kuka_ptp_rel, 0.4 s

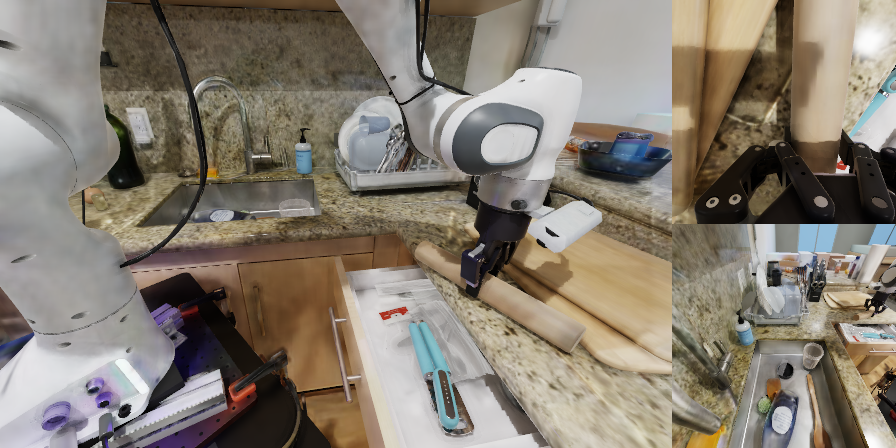R joints -35 25 2 -114 0 140 -113, 509 -335 178, 0 1 -100, -98 19 0, 48. Camera 40 -432 508, 62 63 -46, 71 -70 0

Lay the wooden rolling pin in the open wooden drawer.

PTP_REL {A1 0.49, A2 -0.26, A3 -0.35, A4 -0.46, A5 0.25, A6 0.76, A7 -0.07}
GRIP(8.0)
